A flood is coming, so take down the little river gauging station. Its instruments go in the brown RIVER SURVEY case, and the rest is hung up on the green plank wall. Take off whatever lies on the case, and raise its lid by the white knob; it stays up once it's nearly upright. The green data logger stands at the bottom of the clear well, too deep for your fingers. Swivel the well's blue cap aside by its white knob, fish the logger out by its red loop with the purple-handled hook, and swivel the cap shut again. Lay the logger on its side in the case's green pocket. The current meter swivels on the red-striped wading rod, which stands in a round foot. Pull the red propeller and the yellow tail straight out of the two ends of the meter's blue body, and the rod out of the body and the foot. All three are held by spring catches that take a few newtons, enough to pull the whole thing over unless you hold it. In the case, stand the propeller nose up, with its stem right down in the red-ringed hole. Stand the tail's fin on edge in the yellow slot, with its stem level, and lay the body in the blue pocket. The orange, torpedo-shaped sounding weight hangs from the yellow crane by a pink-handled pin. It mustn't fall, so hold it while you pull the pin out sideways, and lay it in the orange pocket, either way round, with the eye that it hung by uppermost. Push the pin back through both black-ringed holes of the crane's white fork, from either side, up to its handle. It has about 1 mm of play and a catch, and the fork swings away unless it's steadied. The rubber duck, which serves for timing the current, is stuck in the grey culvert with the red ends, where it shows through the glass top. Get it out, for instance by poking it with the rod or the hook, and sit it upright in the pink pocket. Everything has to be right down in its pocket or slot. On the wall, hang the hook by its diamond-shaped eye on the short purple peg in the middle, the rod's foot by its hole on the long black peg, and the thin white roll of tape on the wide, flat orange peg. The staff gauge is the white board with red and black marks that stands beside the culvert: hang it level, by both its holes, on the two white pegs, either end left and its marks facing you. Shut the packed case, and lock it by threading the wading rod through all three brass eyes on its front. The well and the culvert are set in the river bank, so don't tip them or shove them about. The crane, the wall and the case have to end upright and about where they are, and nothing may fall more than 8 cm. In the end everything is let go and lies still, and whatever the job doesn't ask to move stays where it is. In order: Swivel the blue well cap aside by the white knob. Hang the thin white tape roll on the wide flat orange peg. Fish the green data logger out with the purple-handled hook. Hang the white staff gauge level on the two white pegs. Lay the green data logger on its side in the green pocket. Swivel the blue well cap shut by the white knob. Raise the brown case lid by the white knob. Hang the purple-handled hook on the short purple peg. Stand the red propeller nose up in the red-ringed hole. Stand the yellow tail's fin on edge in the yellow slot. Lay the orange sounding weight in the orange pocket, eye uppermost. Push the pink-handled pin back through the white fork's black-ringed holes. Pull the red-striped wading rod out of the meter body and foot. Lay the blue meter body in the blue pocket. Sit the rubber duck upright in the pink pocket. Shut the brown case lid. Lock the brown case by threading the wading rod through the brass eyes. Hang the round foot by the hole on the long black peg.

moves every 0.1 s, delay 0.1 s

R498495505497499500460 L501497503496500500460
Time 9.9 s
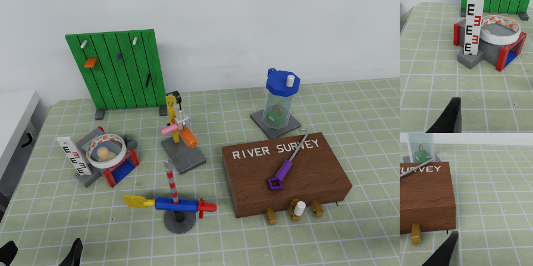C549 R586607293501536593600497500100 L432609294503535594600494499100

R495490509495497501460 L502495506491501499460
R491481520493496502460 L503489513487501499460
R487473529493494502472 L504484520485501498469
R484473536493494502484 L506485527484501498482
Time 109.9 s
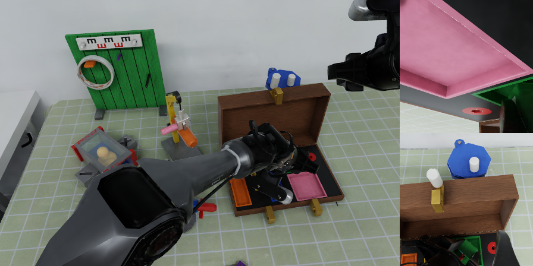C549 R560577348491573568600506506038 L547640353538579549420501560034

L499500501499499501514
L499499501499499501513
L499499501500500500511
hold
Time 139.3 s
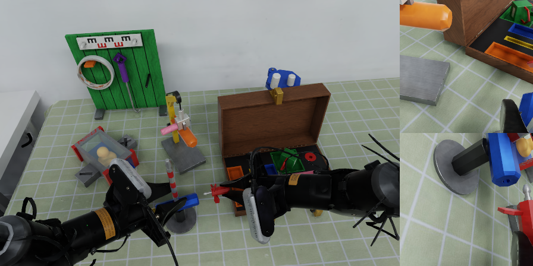C549 R506625326422552533483430569015 L482622322572540556562499421034

R508496508505502490490 L489498493499499502500
R514502513508503485490 L481493486
R519503516509504481490 L478490481
R521502517510504479490 L479490481
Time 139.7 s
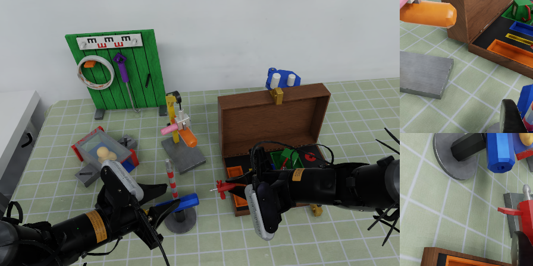C549 R510625328430561538475429566015 L477620320571541557563500422034

R523500517511504478490 L483493483
R524499516510504477490 L489497489
R525499516510504476490 L494500493
R526498517508505477490 L498501497
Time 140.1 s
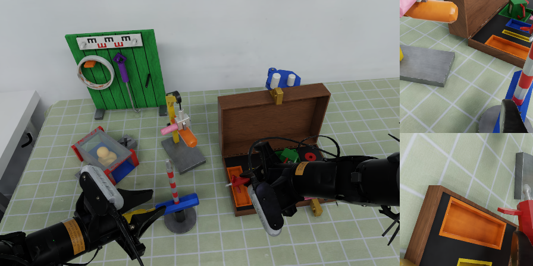C549 R517626332446570546462431561015 L473617316572541557562500422034

R527498517508504476490 L499501498
R529497517506504476490
R531496517506503476490
R534493518506503475490
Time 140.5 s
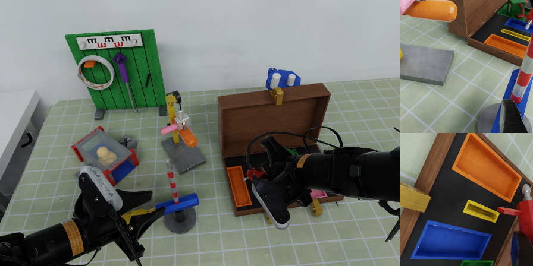C549 R526626336468578553448438559015 L473617316572541556562500422034

R536490519505504476490
R536487519504504476490
R536486520504503475490
R534487520502503475490
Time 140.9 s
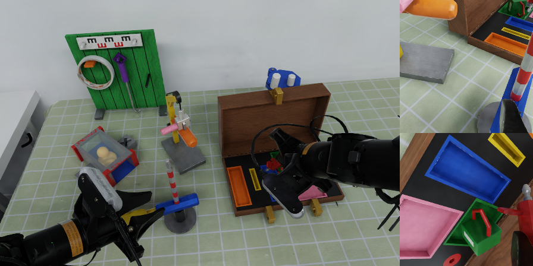C549 R537624341491581558435451558015 L473618315571542556562500422034

R533489520501503475490
R532493520500503474490
R532498520499503474490
R531499520498503473490
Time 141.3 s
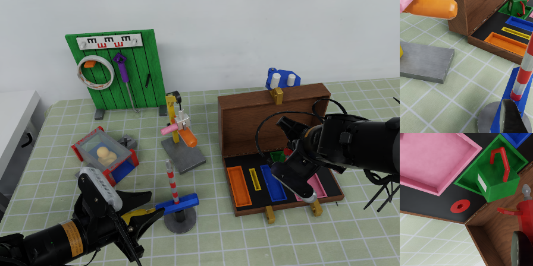C549 R547620347512580559426467559015 L472618315571542556562500422034

R531499520498503473490
R528500519498503474490
R526502518498503476490
R520509513498502482490
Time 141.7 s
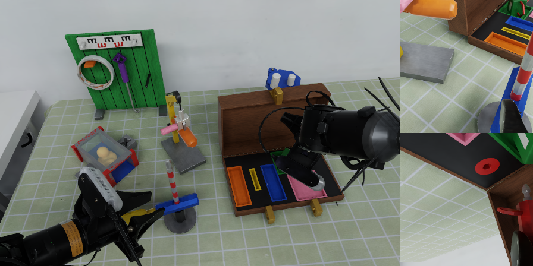C549 R555621353534575557422488562015 L472618315571542556562500422034

R513513508498501488490
R508515505499501492490
R506512504499501494490
R505510503500501496490
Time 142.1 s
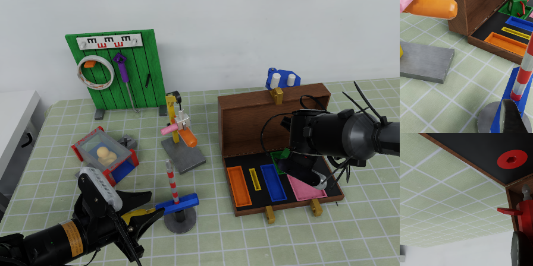C549 R558625356543571555422499562015 L472618315571542556562500422034

R504509502500501497490
R503509501500501497490
R503511500499501497490
R503513499
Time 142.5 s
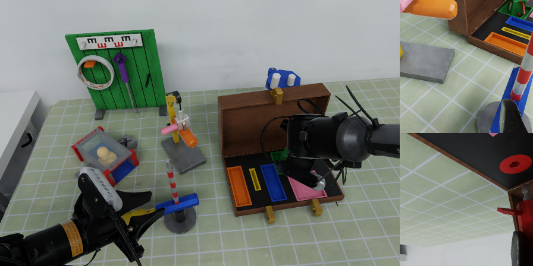C549 R559627356544571555422499563015 L472618315571542556562500422034

R502511499
R502508499
R502505499
R502504499
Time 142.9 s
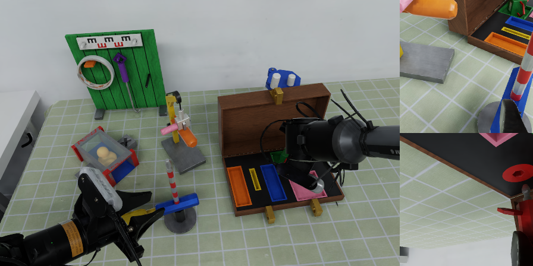C549 R559629356545571555422500563015 L472618315571542556562500422034

R502504499
R501504499
R501503499
R501502500
hold
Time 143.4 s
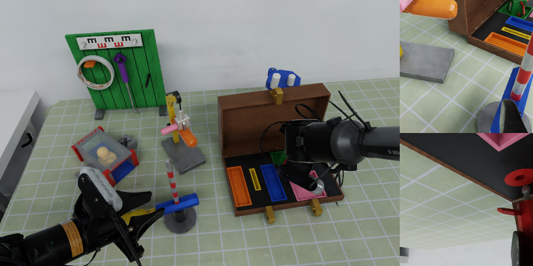C549 R559630356545571554422501563015 L472618315571542556562500422034

hold
hold
hold
hold
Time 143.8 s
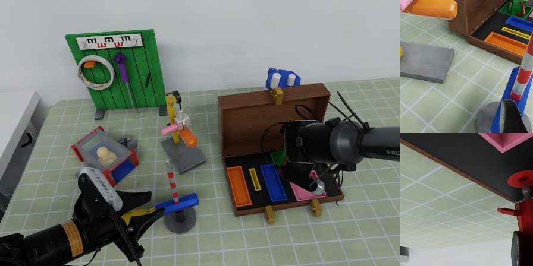C549 R560630356546570554422502563015 L472618315571542556562500422034

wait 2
R498500500 L501501501501499504500
R498501499 L501502502503497509500
R498502500 L500503504504494515500
R498502500 L497503505505492519500
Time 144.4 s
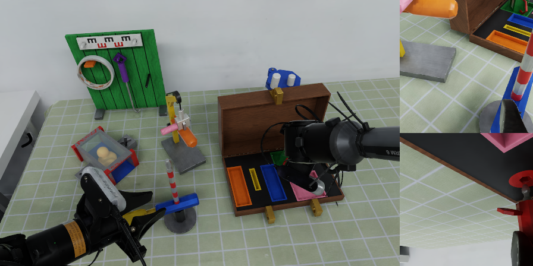C549 R560630356546570554423502563015 L473618315568545558564504423034

R498503500 L494503504503491521500
R498503500 L493503504502492522500
R499505500 L493502504498494522500
R499506500 L495500505496496521500
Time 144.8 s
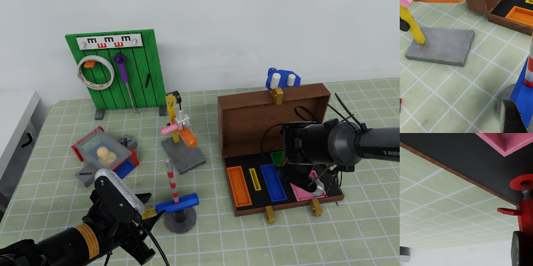C549 R560631356547570554423502564015 L472619315551557565566522428034

R499509500 L497499503493499519500
R499511499 L498498502491501517500
R499511498 L496498501488503514500
R499512498 L494497501487504512500
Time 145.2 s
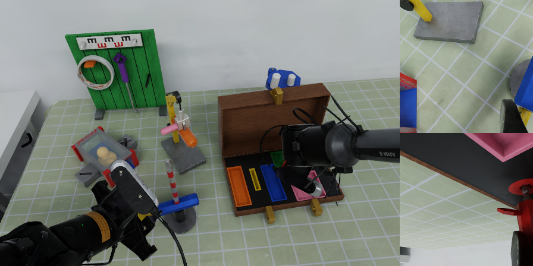C549 R560632356547569555423502564015 L470620316536572560562530428034

R499511499 L492496500485507509500
R499508499 L492495499484509506500
R499505499 L491494498484512502500
R499503499 L489495498485513500500
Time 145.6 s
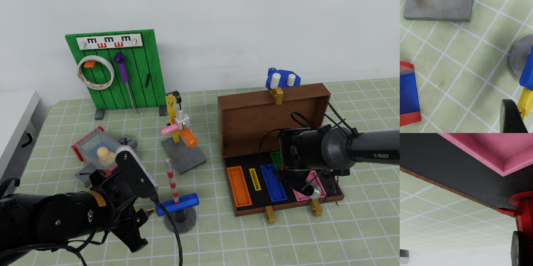C549 R559635356547569555423502563015 L466619316530583546556524420034

R500503498499499501514 L487496498486515497500
R499503498499499501514 L486497498487516495500
R499503499499499501511 L482499498488517492500
L480500498489518490500
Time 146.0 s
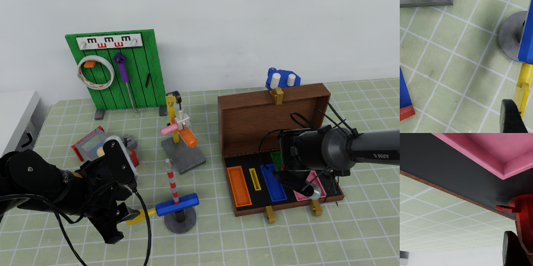C549 R559635356546570555422502563028 L460618316537589527545509411034

R500489499 L480500498492516489500
R500476499501500501500 L483499498495515488500
R497468496500501503500 L490498499498510491500
R494463493499503506500 L497497501499506494500
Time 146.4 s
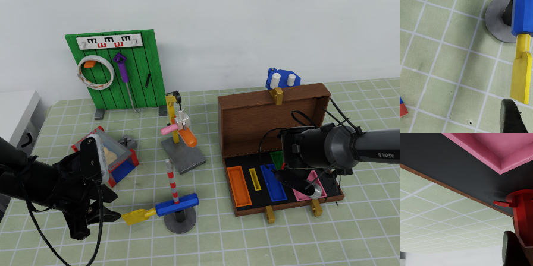C549 R559633356545571555422502562028 L453619315549586513532496405034

R486472487496505511506 L501497501500503497500
R479481482494507516506 L502497502
R473488479492508520500 L502498502
R468491478491508521500 L502498502
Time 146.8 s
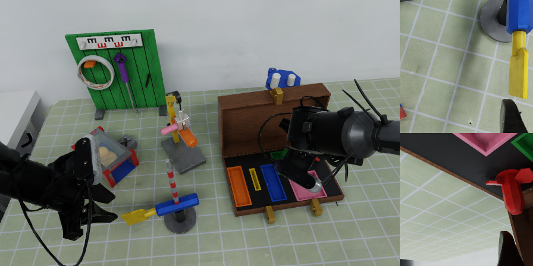C549 R555625351537580547427494568033 L453619315552585511529495404034

R466491479491507522500 L501498502
R466491479491507522500
R465491481490507522500
R464491482490507522500
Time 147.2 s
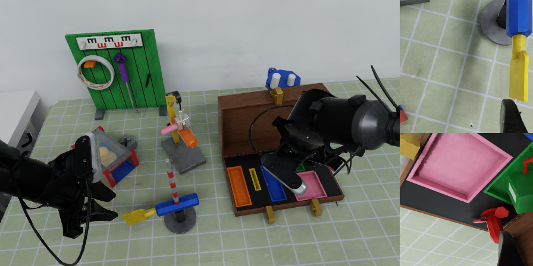C549 R546625345524590537435486574033 L453619315553584511528495404034

R464491482489507522500
R463491482488507522500
R464490483488506522500
R463489484488506522500
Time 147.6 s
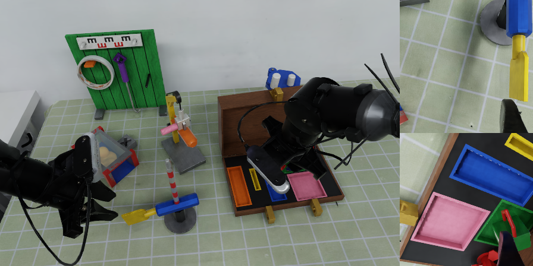C549 R535624340505597524445482582033 L453619315553584511528495404034

R462489483489506522500
R461488483489506523500
R462487483488506523500
R462486484488506523500
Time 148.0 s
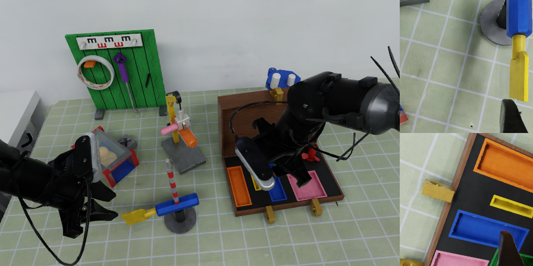C549 R525623334484598512456482588033 L453619315553584511528495404034

R462485485488506523500
R461486485488506522500
R462487486488506522500
R462489485487506522500
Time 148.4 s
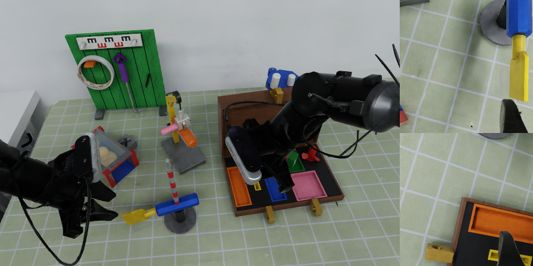C549 R513619330459591501468484594033 L453619315553584511528495404034

R462490484486505521500
R464491485486505520500
R473493489490503515500
R476493489491503513500
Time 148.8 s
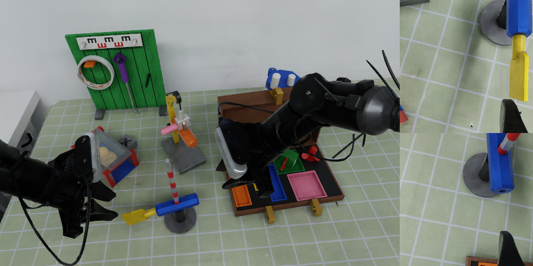C549 R504617326443582494477491597033 L453619315553584511528495404034

R479493490492503512500
R479493490492503511500
R481494492493502510500
R486495494495501507500
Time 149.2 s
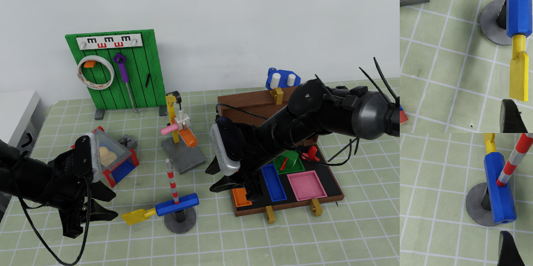C549 R499616325434575491482496598033 L453619315553584511528495404034

R487495494496500506500
R488495493496500506500
R487495492496501507500
R486495492496501507500
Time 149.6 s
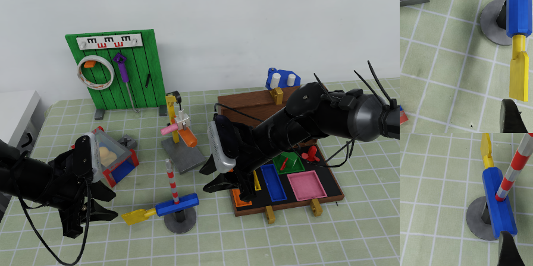C549 R496615324430571490485499599033 L453619315553584511528495404034

R486495493496501507500
R489495495497500505500
R493496496498500503500
R495497497
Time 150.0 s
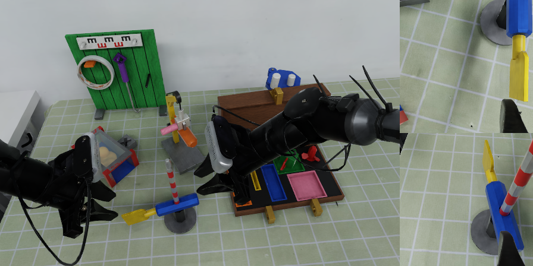C549 R493615323426567489487501599033 L453619315553584511528495404034

R495497497
R495497497
R495497497
R496497497
R497497498
R498498499
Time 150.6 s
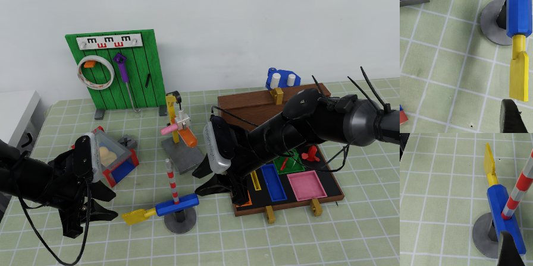C549 R492614323426566489487502599033 L453619315553584511528495404034

hold
hold
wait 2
R494504500 L505507500501501500500
R488508500 L510513500502501501500
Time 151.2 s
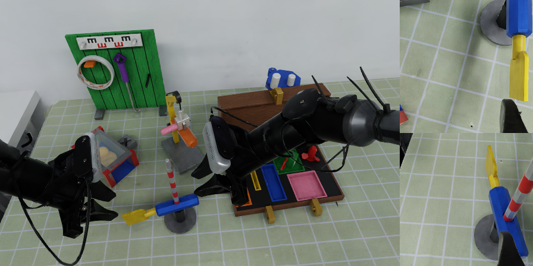C549 R492614322425566488486503599033 L453619316553584511528495404034

R482514500 L514521501503501501500
R478517501502501501500 L516527499504501502500
R479516502 L515527500503501502500
R480515502 L513525501
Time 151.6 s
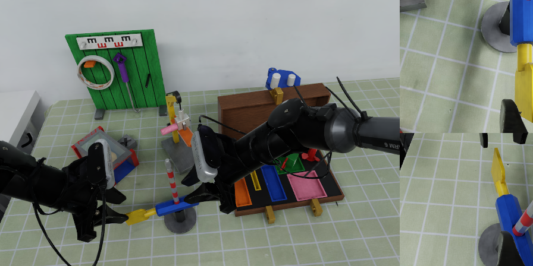C549 R486619321425565486485503599033 L457624316553584513526498404034

R484511503 L510521501
R488509503 L508518499
R493505504 L505512498
R497502504 L502508497
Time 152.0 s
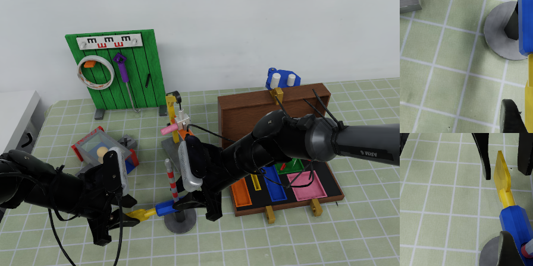C549 R481623320425565487485503599033 L461630317552584514526500403034

R499500505 L501505496
R500500504 L500504496
R500500504 L500504496
R500500504 L500504496
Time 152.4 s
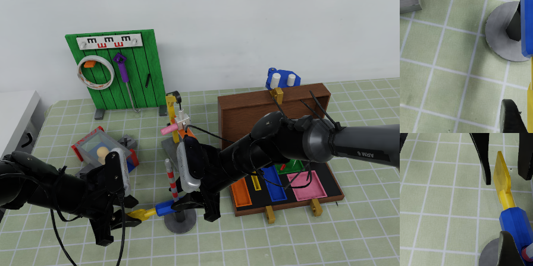C549 R481623320425565487485503599033 L461630317552584514526500404034

R500500503501501500466 L500503496499500501466
R500500502501501500466 L500502497499500500466
R500500501500500500481 L500501499500500500480
R500500501500500500490
